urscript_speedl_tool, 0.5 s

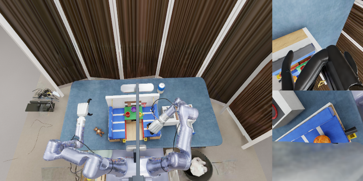R 133 1216 386, 1 96 30, -47 27 -84, 64, tips -22 83 135, -33 135 147, -31 77 88, -46 80 76, -61 81 63. L -359 1164 528, 54 70 46, -5 -52 85, 106, tips 27 66 137, 39 160 139, 32 81 73, 48 82 65, 64 82 55. Camera 1389, 0 86 51, 100 0 0

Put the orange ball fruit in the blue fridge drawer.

speedl(in_tool([-0.020, 0.006, 0.015, -0.03, -0.01, -0.04]), a=5) # right
rq_move(81) # right
set_thumb([0.000, 0.000, 0.000]) # right
set_index([0.000, 0.000, 0.000]) # right
set_middle([0.000, 0.000, 0.000]) # right
set_ring([0.000, 0.000, 0.000]) # right
set_little([0.000, 0.000, 0.000]) # right
speedl(in_tool([0.000, 0.000, 0.000, 0.00, 0.00, 0.00]), a=5) # left
rq_move(0) # left
set_thumb([0.000, 0.000, 0.000]) # left
set_index([0.000, 0.000, 0.000]) # left
set_middle([0.000, 0.000, 0.000]) # left
set_ring([0.000, 0.000, 0.000]) # left
set_little([0.000, 0.000, 0.000]) # left
